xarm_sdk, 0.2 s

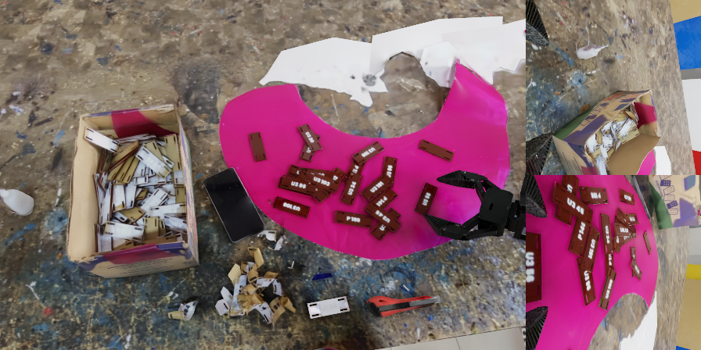R 410 -413 18, 54 72 -43, 79 -61 -1, 95. L 264 449 241, 75 -29 -59, -35 -94 2, 95. Camera 153 -17 757, 43 -6 -90, -14 -99 0
right.set_servo_cartesian([409.9, -413.3, 17.9, -179.0, -64.3, 51.7])
right.set_gripper_position(850)
left.set_servo_cartesian([263.7, 449.2, 240.8, 178.5, -53.9, -19.1])
left.set_gripper_position(850)

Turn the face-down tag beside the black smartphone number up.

right.set_servo_cartesian([416.1, -411.5, 39.6, -180.2, -64.6, 50.3])
